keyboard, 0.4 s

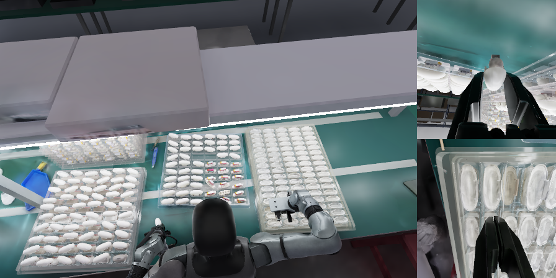R 294 953 277, -16 99 -1, -2 1 100, 0. L -246 1012 234, -18 80 57, -93 6 -36, 22. Camera 1079, -2 82 57, 100 3 0

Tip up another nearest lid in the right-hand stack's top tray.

L> a1 s1 x7
